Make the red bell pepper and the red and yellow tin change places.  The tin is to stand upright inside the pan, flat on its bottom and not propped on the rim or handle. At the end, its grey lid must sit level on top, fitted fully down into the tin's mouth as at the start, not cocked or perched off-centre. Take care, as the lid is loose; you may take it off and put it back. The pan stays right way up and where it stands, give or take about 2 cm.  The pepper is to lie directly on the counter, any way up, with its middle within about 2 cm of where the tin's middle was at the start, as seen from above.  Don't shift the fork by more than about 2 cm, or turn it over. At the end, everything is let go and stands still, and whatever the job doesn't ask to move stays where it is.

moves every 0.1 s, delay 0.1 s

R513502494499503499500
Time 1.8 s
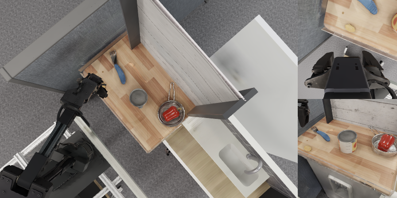C587 R455687266481598504415482549056

R526504486499506498500
R524504488499506498500
R524504487499505497500
R528505484498505497500
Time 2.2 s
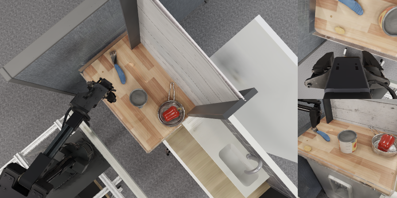C587 R463688262483598505419483556056

R533506481498507497500
R522505487499504498500
R522504489499504497500
R528505486499505496500
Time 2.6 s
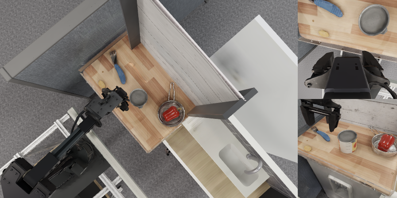C587 R473690256485599503424487564056

R534506483499507496500
R524502489500504497500
R524502490499504497500
R530503487499505496500
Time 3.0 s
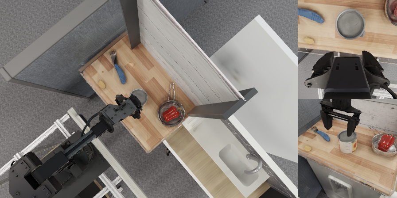C587 R482692251488599503429489570056

R535505484499507496500
R524503489499504497500
R523502489499504497500
R529502487499505496500
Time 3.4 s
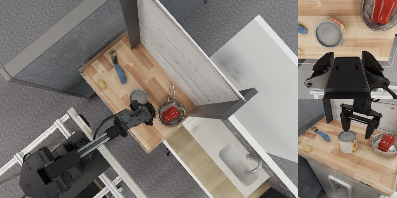C587 R494694246491600502436493577056

R531503485499506496500
R524503489499504497500
R517506493499502497500
R513509495500501497500
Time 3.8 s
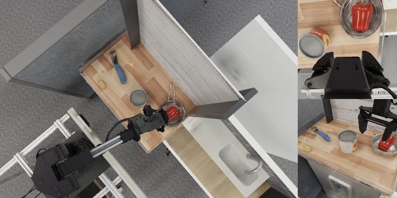C587 R503696242494600501443496582056

R510509495500501497500
R509507496
R507505496499500498500
R507505497
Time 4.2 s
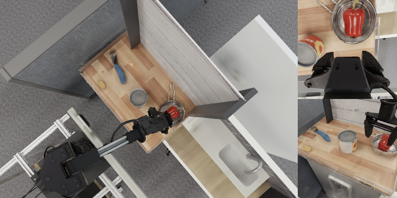C587 R507700240496600501446497584056

R507503498500500498500
R507503497
R507503497499500498500
R505502498
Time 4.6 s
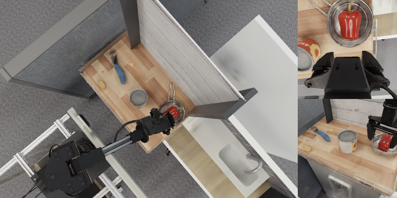C587 R509703239496600500447498585056

R504500500
R503498500
R502498499
R502498499
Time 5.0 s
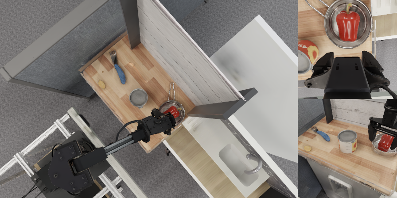C587 R510704239496600500447498585056

R502498500
R501498499
R501498500
hold
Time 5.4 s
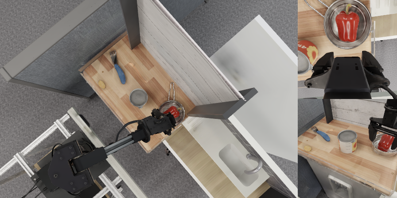C587 R510704239497600499447499585056

R509505508
R516510514
R516513516
R508509510
R504510509
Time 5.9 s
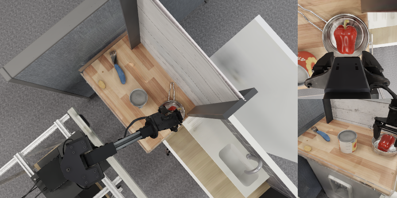C587 R516706242498600500447499585056

R503511508
R503513506
R502510506
R502508506
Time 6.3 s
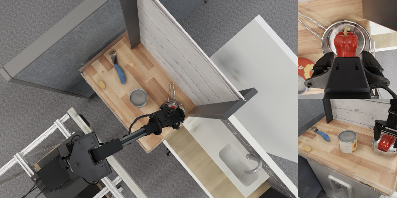C587 R518710243498600500447499585056

R502507506
R502508506
R501508506
R500506505
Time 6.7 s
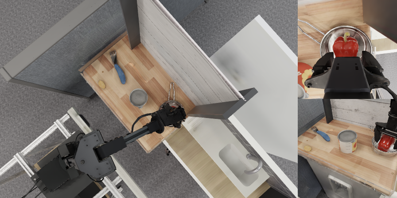C587 R519713244498600500447499585056

R499504504
R499501505
R499501504
R498501505
